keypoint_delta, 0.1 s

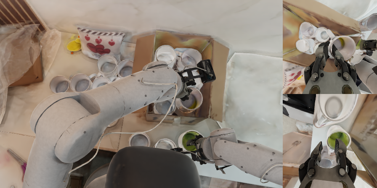R 196 1113 13, -21 98 -3, -17 0 99, 40. L 162 990 222, 47 87 13, 27 0 -96, 7. Camera 1228, 0 98 20, 100 0 0

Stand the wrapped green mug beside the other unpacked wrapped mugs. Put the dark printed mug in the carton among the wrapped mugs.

R500491500501500496499500505 L501508500502499504505499491
